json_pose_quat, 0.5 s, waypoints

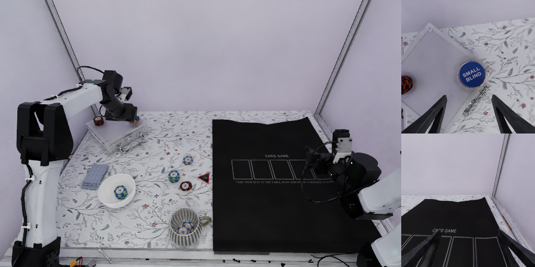R 378 -397 129, 99 7 -14, 6 -100 -2, 95. L 563 338 113, 47 -5 -88, -11 -99 0, 73. Camera -153 1 680, 74 3 -67, 2 -100 -2
{"right": {"position": [0.378, -0.397, 0.129], "rotation": [0.027, -0.756, -0.019, -0.654], "gripper": 0.095}, "left": {"position": [0.563, 0.338, 0.113], "rotation": [0.012, 0.969, -0.051, 0.242], "gripper": 0.073}}

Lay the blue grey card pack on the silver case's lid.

{"right": {"rotation": [0.027, -0.755, -0.020, -0.655]}, "left": {"position": [0.364, 0.412, 0.081], "rotation": [0.002, 0.989, -0.030, 0.144], "gripper": 0.074}}
